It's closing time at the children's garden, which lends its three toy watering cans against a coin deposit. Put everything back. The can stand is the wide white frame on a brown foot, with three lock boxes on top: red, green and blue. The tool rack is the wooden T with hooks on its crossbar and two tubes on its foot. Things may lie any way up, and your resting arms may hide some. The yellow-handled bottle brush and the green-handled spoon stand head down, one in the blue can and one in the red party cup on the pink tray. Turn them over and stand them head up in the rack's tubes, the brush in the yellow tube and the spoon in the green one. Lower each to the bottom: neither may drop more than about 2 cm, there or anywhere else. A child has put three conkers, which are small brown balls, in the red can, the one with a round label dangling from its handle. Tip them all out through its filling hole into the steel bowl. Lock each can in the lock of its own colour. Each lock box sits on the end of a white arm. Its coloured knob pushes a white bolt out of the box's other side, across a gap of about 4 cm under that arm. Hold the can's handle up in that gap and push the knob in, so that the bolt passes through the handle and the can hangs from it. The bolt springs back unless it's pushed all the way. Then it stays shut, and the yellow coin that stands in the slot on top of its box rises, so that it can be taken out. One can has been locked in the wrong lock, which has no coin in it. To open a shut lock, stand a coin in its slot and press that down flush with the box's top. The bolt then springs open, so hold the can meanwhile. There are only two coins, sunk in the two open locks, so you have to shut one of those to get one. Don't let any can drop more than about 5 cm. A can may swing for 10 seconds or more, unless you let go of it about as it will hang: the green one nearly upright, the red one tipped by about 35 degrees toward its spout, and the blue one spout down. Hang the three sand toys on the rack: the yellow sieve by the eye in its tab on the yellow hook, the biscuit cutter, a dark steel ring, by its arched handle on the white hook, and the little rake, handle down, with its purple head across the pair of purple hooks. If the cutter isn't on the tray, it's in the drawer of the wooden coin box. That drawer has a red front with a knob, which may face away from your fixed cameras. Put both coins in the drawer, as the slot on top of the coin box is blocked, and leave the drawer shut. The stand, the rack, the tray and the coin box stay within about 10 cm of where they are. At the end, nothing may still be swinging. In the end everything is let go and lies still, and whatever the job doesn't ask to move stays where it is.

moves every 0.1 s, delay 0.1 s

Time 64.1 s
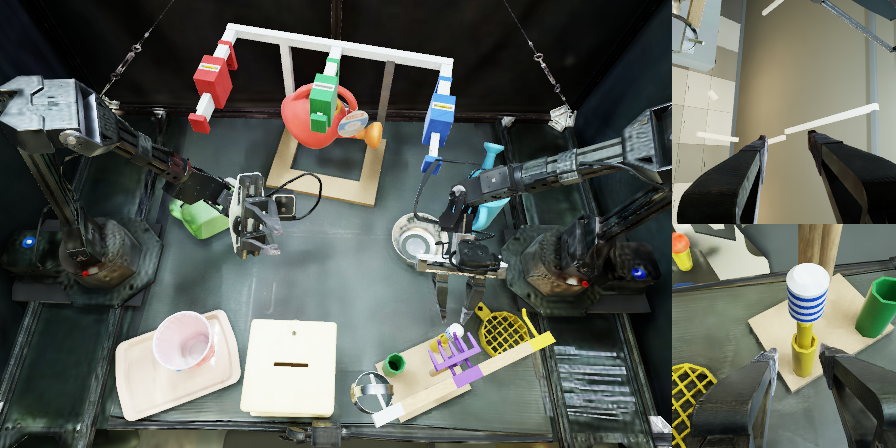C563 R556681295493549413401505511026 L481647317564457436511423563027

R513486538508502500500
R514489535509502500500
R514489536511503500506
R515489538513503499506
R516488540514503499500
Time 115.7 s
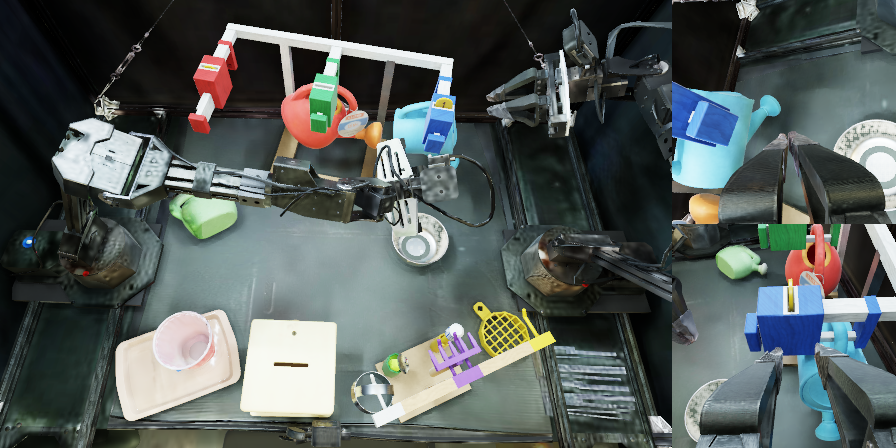C563 R566631376408537516518502598020 L546652350572549548521551417000

R495489503502501502500
R497494504
R499497505
R499498505
R499498505
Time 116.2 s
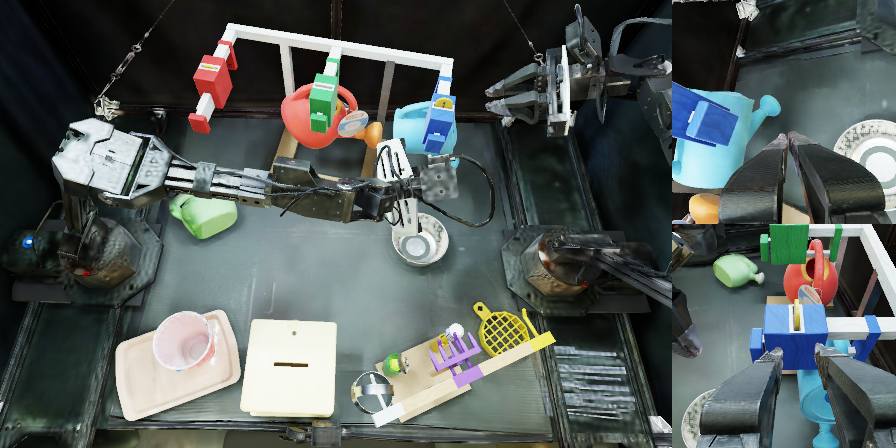C563 R565628375408535518519499598020 L546652350572549548521551417000

R499498505
R499500505
R500500504
hold
hold
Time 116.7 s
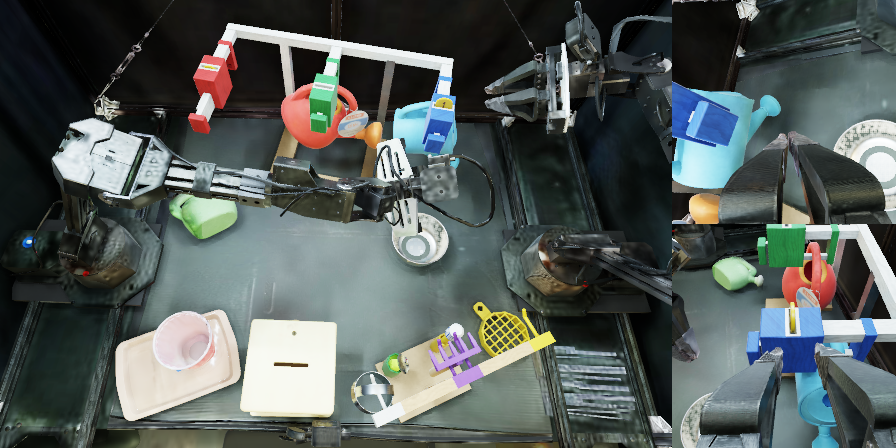C563 R564627376408535518519499598020 L546652350572549548521551417000

hold
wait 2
R491503502
R482507504500499500500
R476510503
R477511502499498500500
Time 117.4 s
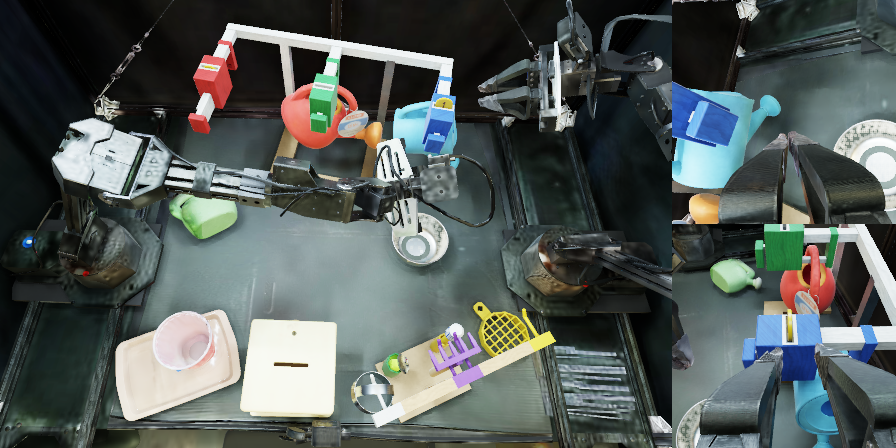C563 R561628377408534518519499598020 L546652350572549548521551417000

R483510502
R487510502
R489509501
R490508500
R491508500
